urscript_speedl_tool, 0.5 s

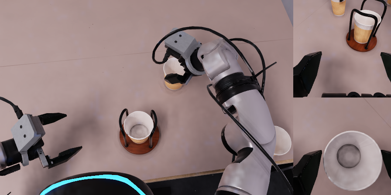R 76 597 344, -45 84 29, 55 1 83, 77. L -170 550 155, 78 43 45, 51 -2 -86, 81. Camera 678, 0 92 40, 100 0 0

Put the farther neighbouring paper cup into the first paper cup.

speedl(in_tool([-0.001, -0.002, 0.003, 0.01, 0.00, 0.00]), a=5) # right
rq_move(48) # right
speedl(in_tool([0.000, 0.000, 0.000, 0.00, 0.00, 0.00]), a=5) # left
rq_move(0) # left
